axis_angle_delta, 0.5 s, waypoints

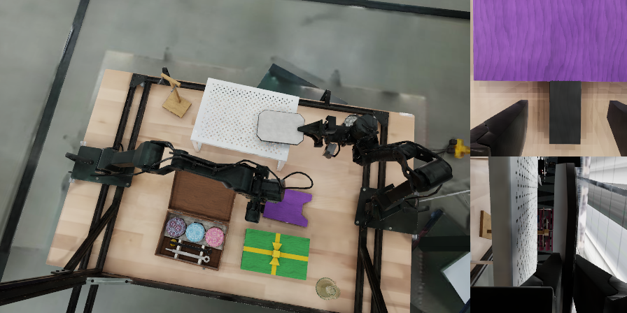R 190 -155 186, -5 100 0, 0 0 100, 5. L -25 -70 41, -2 -31 -95, -100 7 0, 43. Camera -198 -5 1147, 27 4 -96, 16 -99 0

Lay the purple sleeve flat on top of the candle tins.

right position: 0.0 0.0 0.0; gripper: 0.0
left position: 0.1 0.1 -2.7; rotation: -0.39 0.50 -0.77 0.3; gripper: 4.2
